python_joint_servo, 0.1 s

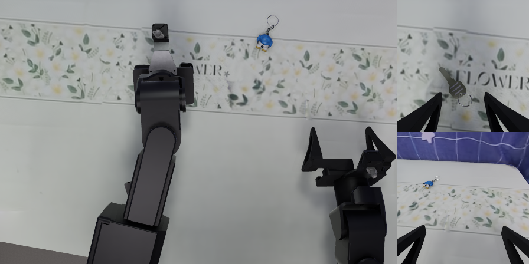R joints 4 6 -1 -105 -5 -1 32, 444 -237 74, 94 -1 -35, -1 -100 1, 99. L joints 32 8 -14 68 -2 16 -76, 566 84 37, 43 0 -90, 2 -100 0, 56. Camera 395 41 778, 8 -2 -100, -2 -100 2
right.servo_j([0.074, 0.101, -0.022, -1.840, -0.094, -0.013, 0.559])
right.gripper.move(0.099)
left.servo_j([0.559, 0.138, -0.237, 1.194, -0.041, 0.287, -1.332])
left.gripper.move(0.056)

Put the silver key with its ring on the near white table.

left.servo_j([0.556, 0.131, -0.233, 1.176, -0.034, 0.284, -1.304])
